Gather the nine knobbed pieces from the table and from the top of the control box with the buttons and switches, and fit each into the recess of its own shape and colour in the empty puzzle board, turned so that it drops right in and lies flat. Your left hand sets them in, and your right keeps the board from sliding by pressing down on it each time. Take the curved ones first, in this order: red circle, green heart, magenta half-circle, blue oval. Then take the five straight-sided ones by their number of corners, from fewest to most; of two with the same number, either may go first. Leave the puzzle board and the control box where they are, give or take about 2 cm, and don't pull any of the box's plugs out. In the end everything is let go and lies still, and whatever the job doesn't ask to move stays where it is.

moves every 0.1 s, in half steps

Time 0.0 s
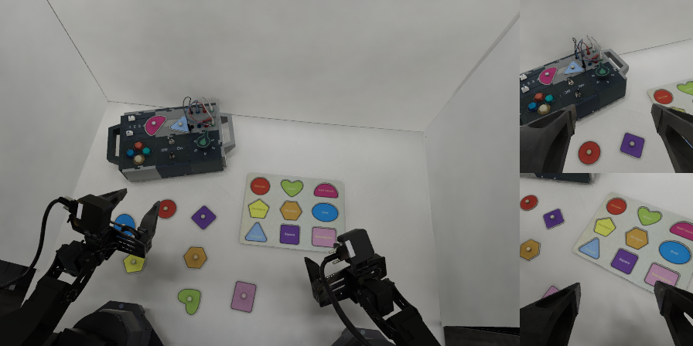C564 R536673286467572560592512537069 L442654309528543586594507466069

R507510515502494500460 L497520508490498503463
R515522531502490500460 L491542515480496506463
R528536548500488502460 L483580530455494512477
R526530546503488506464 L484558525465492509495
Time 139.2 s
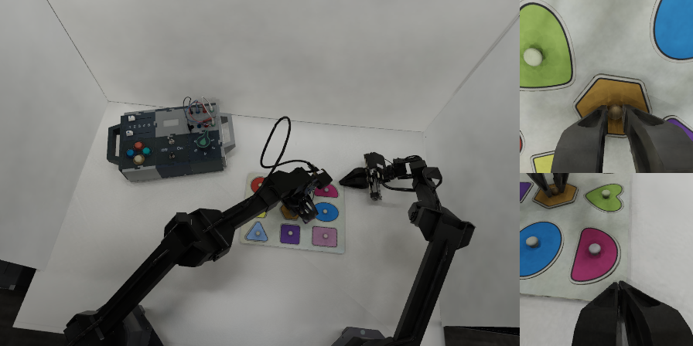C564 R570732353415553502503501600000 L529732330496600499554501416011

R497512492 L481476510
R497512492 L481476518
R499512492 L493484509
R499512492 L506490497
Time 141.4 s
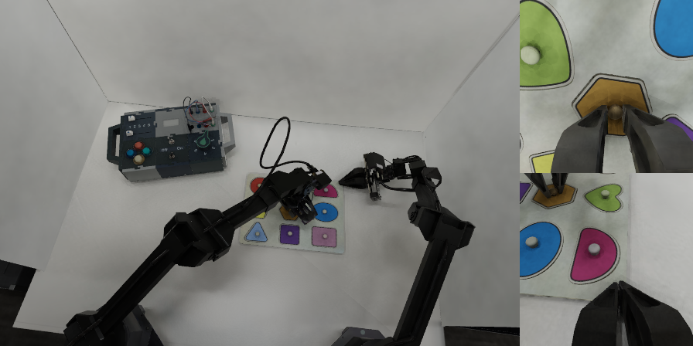C564 R569732353415553502503501600000 L528732330496600499555501416013

R499512494 L500510498502502502521
R499512492 L502506498502502500516
R499512492 L505506490
R499490492 L505480488
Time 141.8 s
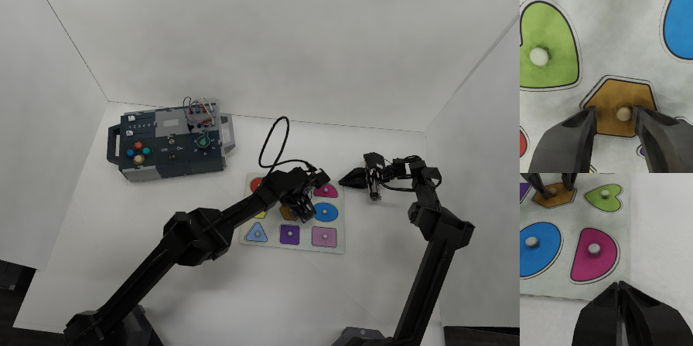C564 R569732353415553502503501600000 L528732331496600500555502416030

R499468492 L505458486
R498434482 L492418477
R498402476 L479382472
R500398476 L457370466504500496500
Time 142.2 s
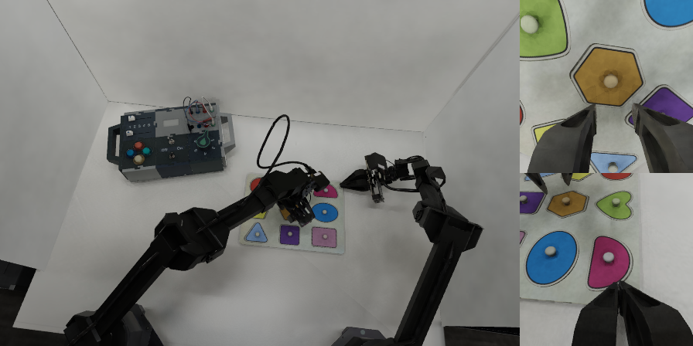C564 R569726349416554500503504600000 L524724325493600497554501416031

R500412474506500501500 L435384452506500495500
R498440482506500501500 L438420455505500493500
R497458494506500501500 L448444462505500493500
R498466502506500501500 L472462482504500496500
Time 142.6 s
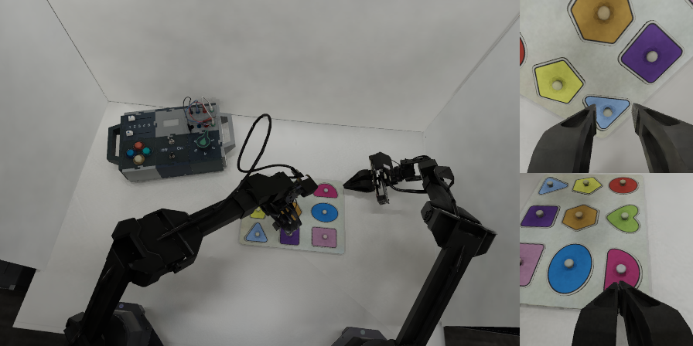C564 R569721345416554500503505600000 L513714317494600497554501416031

R497468506506500501500 L490470497
R499468506508500501500 L500476504
R499468506508500501500 L503476508506500495500
R499466508508500501500 L503476508506500495500
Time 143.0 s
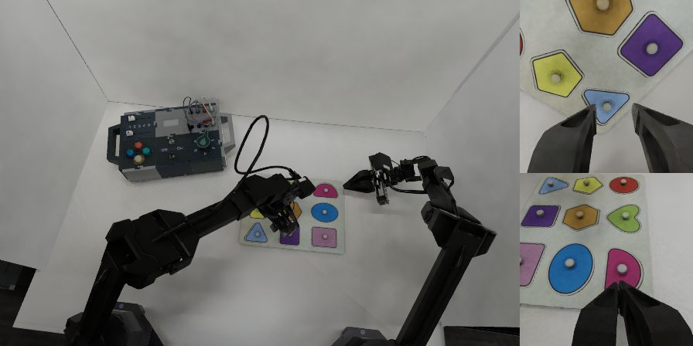C564 R569721345416554500503505600000 L512714316493600497554501416031

R499468508506500501500 L505474508504500496500
R499468508506500501500 L505474508
R499468508508500501500 L505474508504500496500
R499468508508500501500 L505474510506500495500
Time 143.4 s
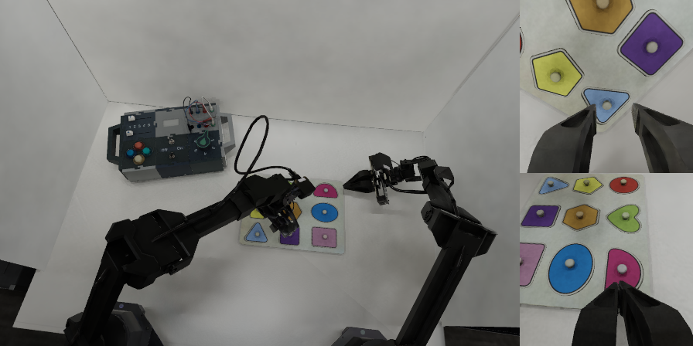C564 R569721345416554500503505600000 L512714316493600497554501416031

R499468508506500501500 L505474510506500495500
R499468508506500501500 L505474510506500495500
R499466508508500501500 L507474507506500495500
R499468508508500501500 L505474508506500495500
R499468508506500501500 L507474507506500495500
R499468508506500501500 L505474510504500496500
R499468506506500501500 L505474508504500496500
R499468508508500501500 L505474510504500496500
R499466508508500501500 L507474509505500493500
R499468508506500501500 L505474510506500495500
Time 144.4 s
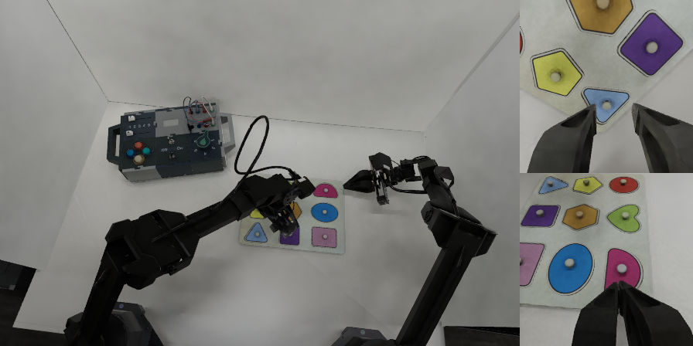C564 R569721345416555500503505600000 L512714316493600497554501416031

R499468508506500501500 L505474510506500495500
R499466508508500501500 L505476508504500496500
R499466508508500501500 L505476508504500496500
R499466508508500501500 L505474508504500496500
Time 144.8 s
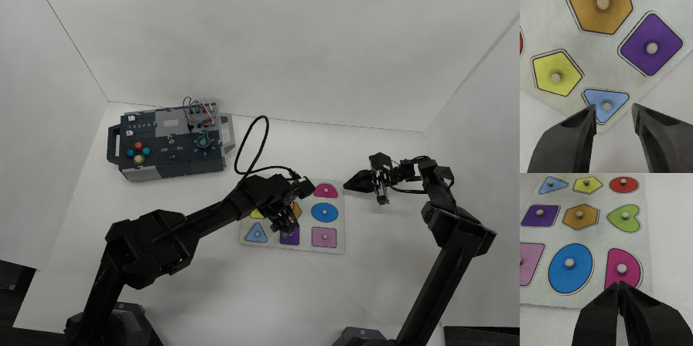C564 R569721345416555500503505600000 L512714316493600497554501416031

done
